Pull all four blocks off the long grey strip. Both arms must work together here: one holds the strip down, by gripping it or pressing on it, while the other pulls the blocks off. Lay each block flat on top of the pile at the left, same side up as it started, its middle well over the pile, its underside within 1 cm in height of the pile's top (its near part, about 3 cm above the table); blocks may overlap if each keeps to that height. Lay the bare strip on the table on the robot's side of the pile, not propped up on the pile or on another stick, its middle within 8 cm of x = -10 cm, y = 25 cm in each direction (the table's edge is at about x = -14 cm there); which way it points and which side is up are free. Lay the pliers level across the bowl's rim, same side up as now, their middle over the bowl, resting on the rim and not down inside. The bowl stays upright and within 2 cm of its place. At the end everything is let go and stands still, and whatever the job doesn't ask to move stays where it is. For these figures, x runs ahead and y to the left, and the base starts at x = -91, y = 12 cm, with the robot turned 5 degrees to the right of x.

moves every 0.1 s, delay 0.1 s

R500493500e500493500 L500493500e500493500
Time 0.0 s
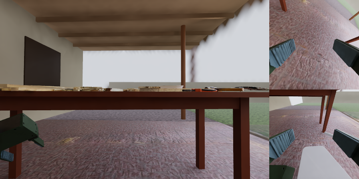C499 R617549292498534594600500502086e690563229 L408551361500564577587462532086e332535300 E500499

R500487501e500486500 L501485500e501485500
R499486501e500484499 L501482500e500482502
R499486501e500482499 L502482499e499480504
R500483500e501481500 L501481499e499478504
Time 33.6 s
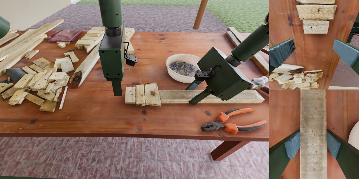C546 R549588326457590500500500600048e650500286 L490572326499600500501500400086e408515328 E502545

L516525498
L505521499
L501515500
L500510500
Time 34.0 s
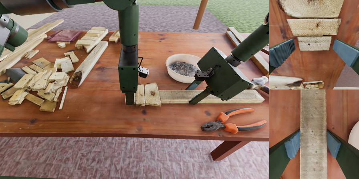C546 R549588326457590500500500600048e650500286 L496581326498600500499500400086e415520330 E502545

L500505500
hold
hold
hold
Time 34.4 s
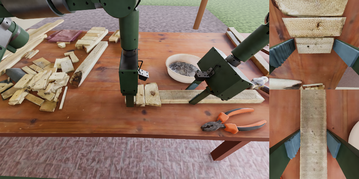C546 R549588326457590500500500600048e650500286 L496583325498600499499499400086e415521330 E502545

L500500499500500499460
L500500499500500499460
L500500500500500500460
L500500499500500500460
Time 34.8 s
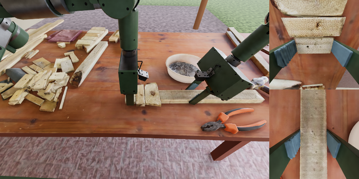C546 R549588326457590500500500600048e650500286 L496583325499600499499499400071e415521331 E502545

L500495499500500499460
L500491500
L499485500
L499478500
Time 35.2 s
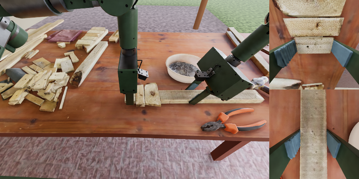C546 R549588325457590500500500600048e650500286 L496581325499600499499499400071e414520330 E502545

L488471504
L477466507500499500490
L462478513
L449492518501498500490
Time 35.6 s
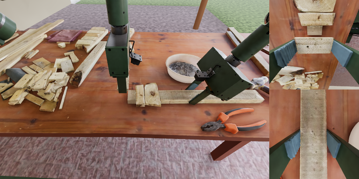C546 R549588325457590500500500600048e650500286 L489569328499600499500499400071e408516328 E502545

L445498519500497500490
L445500519
L444500519500498500490
L444500519500497500490
